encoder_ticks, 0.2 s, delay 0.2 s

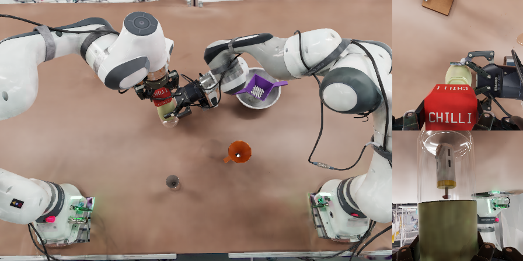R joints 28 45 22 -101 91 127 34, 333 140 136, -38 89 -23, -92 -39 0, 68. L joints -22 -5 -31 -128 0 124 -77, 325 128 268, 4 3 -100, 41 -91 -1, 62. Camera -82 9 1055, 33 0 -94, -1 -100 -1
2367,2559,2304,899,3079,3488,2440,68,1797,1989,1701,597,2051,3461,1177,62

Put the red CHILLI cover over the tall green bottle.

2367,2559,2304,899,3079,3488,2440,28,1799,2014,1698,589,2068,3498,1158,22
